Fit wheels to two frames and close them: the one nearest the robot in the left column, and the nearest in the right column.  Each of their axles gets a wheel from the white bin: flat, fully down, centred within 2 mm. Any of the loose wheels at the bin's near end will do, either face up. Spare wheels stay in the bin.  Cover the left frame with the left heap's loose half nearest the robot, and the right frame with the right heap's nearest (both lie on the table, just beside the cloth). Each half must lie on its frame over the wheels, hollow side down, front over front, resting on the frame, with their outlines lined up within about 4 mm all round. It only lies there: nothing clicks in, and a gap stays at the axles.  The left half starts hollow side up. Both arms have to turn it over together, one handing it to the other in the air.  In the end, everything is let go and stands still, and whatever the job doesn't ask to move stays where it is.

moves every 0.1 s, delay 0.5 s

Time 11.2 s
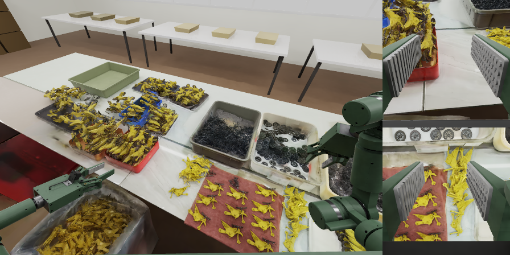C542 R617632346513596523589499454045e609616297 L411648348545540580587501450051e340618211 E500543

B520496511
B520496511
B520496511
B520495511
B520495512
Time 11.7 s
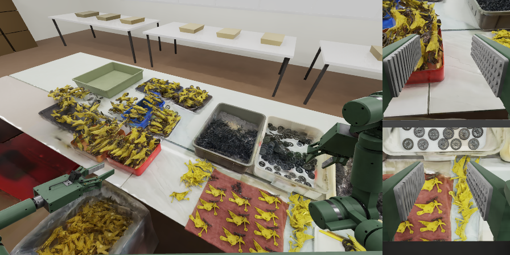C543 R623632346513596523589499454045e615616297 L417648349546540579586501450051e345619212 E500543

B515496509
B510498505
B505499503
hold
hold
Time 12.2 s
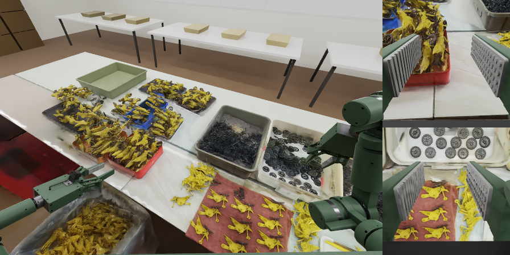C542 R623633346513596523589499454045e616617297 L418649349546540579586501450051e346620212 E500543

hold
hold
R505506499
R510512498498501501500
R520525496495501502500
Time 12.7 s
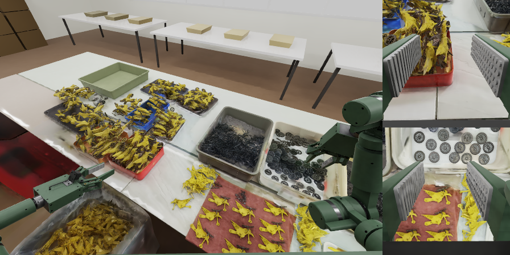C543 R618634347513596524589499455045e611619297 L412650347545540580587501451051e342621210 E500543

R529536495494500503500
R534543493493501503500
R537546492493502504500
R537546492492501504500
R537546492492501504500
R536547492492501504500e531501478
R534548492492501504500e531497480
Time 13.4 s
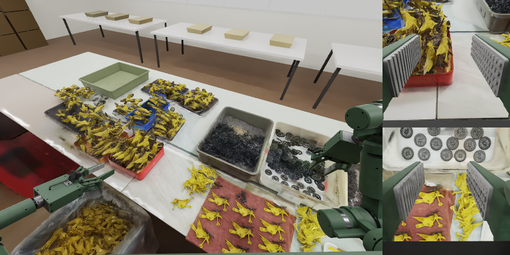C543 R628647346510598517589499455045e618623291 L412650347545540580587501451051e342621210 E500543

R527552492495502502500
R518556495497501501500
R509555496
R503551497e506505483
R500536497e508502486
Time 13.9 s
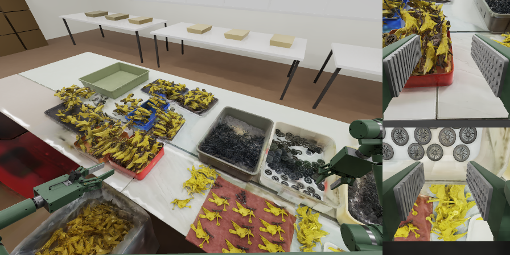C543 R646672343502600503589500454045e631627280 L412650347545540580587501451051e342621210 E500543

R502522496
R500510499
R499503499
hold
hold
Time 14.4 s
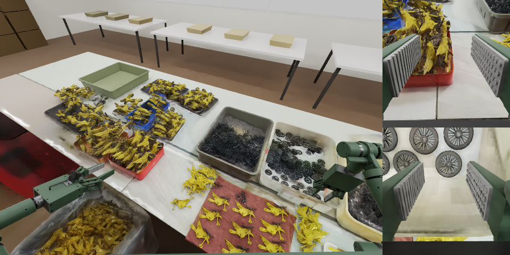C543 R653699342500600500588499453045e636629272 L412650347545540580587501451051e342621210 E500543

hold
R501506501
R502512501
R501513500
R500511500e507497496
R500509500e510496495
R502508498
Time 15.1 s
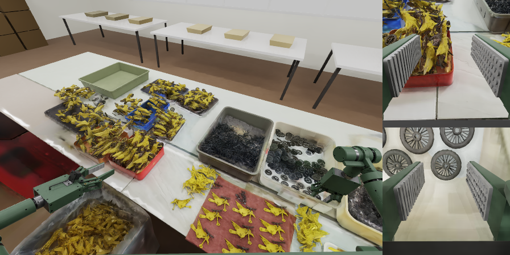C543 R653704342501600499588499452045e637629270 L412650347545540580587501451051e342621210 E500543

R501505499
hold
hold
hold
R500500500500500500495
